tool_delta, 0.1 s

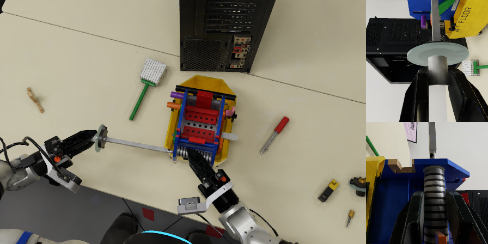R 16 774 195, -59 -2 81, 0 -100 -2, 21. L -189 775 235, 86 3 51, -1 100 -4, 18. Camera 942, 0 95 32, 100 0 0

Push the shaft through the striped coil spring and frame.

R500500500500500500479 L503499504500499500482
